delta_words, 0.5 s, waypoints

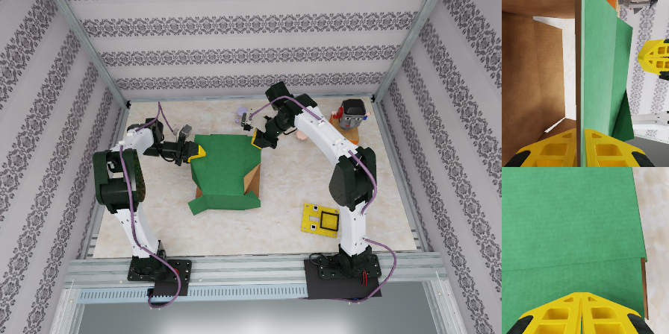R 3 768 531, -61 79 3, 11 5 99, 0. L -182 807 508, 94 34 6, 34 -94 -2, 3. Camera 956, -1 87 49, 100 1 0

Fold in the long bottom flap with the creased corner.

R right 2 down 76 near 7 tipnear 1 tipright 1 L right 0 close 3
